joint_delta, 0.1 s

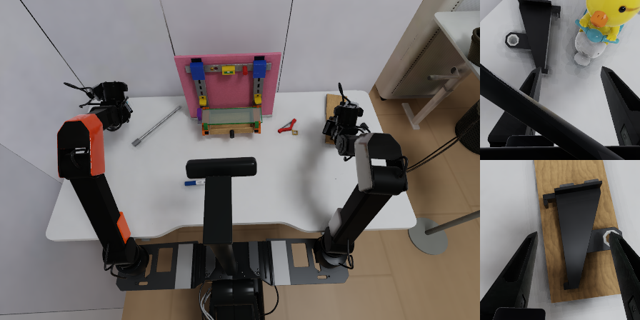R joints -6 99 -44 -19 -11 11, 402 -412 59, 73 -28 -62, -39 -92 -3, 62. L joints 2 115 -82 9 29 -28, 485 420 91, 59 50 -63, 65 -76 1, 53. Camera -147 -32 806, 49 -1 -87, -5 -100 -1

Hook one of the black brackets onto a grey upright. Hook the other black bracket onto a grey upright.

R493503492508496498501 L565541514436485509501
